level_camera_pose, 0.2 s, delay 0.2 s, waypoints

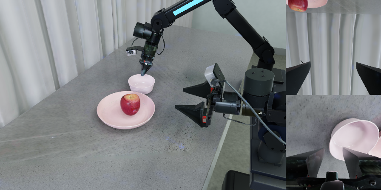R 2 563 986, -28 95 -12, -9 -15 -98, 40. L 110 393 542, -92 13 36, -36 0 -93, 85. Camera 628, 0 57 82, 100 0 0
R500641497472595488491485402040 L528598385408513536464500407085

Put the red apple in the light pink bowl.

R500631481466593488506489401064
